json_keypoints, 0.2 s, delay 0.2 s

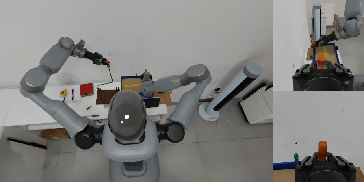R 589 -137 285, 84 -5 -53, -6 -100 0, 21. L 535 150 492, 0 -80 -60, -100 0 0, 21. Camera -182 -24 1323, 49 -2 -87, -4 -100 0
{"right": {"points": [487.2, -130.6, 349.5, 589.8, -116.1, 285.5, 587.3, -157.5, 285.5]}, "left": {"points": [534.5, 245.9, 563.9, 514.0, 149.6, 492.2, 555.5, 149.7, 492.2]}}

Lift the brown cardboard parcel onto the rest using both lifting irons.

{"right": {"points": [489.5, -162.3, 349.7, 586.7, -130.8, 285.9, 590.9, -150.4, 285.9]}, "left": {"points": [534.5, 246.2, 563.7, 524.8, 150.0, 492.0, 544.8, 150.1, 491.9]}}
